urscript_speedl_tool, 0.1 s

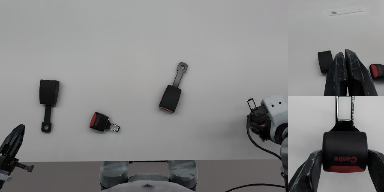R 322 669 12, -10 96 27, 95 1 32, 52. L -289 539 -7, 31 28 91, 95 -3 -32, 0. Camera 721, -1 99 13, 100 1 0

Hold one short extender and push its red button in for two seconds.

speedl(in_tool([0.007, 0.002, -0.022, 0.00, 0.00, 0.00]), a=5) # right
rq_move(221) # right
speedl(in_tool([0.000, 0.000, 0.000, 0.00, 0.00, 0.00]), a=5) # left
rq_move(255) # left
